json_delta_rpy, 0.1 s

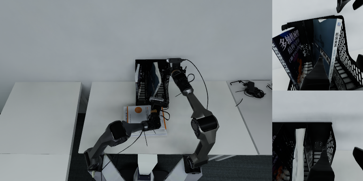R 534 -190 290, 82 0 -57, 0 -100 0, 56. L 394 -91 191, 99 -12 -5, -12 -98 -14, 70. Camera -123 16 1021, 55 3 -83, 2 -100 -3

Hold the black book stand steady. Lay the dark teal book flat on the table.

{"right": {"position": {"x": 11.4, "y": 1.3, "z": -7.0}, "rotation": {"roll": 0.0, "pitch": -0.1, "yaw": 0.2}, "grip": 0.44}, "left": {"position": {"x": 11.1, "y": -0.7, "z": 0.0}, "rotation": {"roll": 0.0, "pitch": -0.1, "yaw": 1.2}, "grip": 0.66}}
